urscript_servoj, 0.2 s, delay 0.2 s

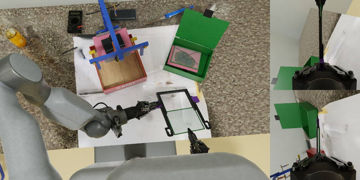R joints 27 -66 -144 131 117 -2 -30, 172 -221 133, 91 20 -36, -40 19 -90, 3. L joints 156 71 -56 -113 -8 15 -49, 293 -118 102, 26 -91 -31, -40 19 -90, 11. Camera 129 1 1044, 24 -2 -97, -7 -100 0
servoj([0.4628, -1.1595, -2.5121, 2.2862, 2.0507, -0.0380, -0.5312]) # right
rq_move(247) # right
servoj([2.7196, 1.2319, -0.9771, -1.9705, -0.1362, 0.2581, -0.8579]) # left
rq_move(224) # left

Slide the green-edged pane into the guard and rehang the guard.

servoj([0.6352, -1.1535, -2.5541, 2.2821, 2.0712, 0.0179, -0.3847]) # right
rq_move(255) # right
rq_move(255) # left
